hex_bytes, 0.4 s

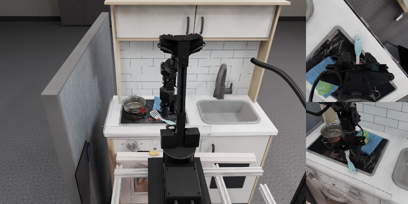R 64 521 770, 1 100 -2, -66 0 -75, 36. Camera 576, 0 53 85, 100 -1 0

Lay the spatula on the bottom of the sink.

8468238397FB8057FA5CF
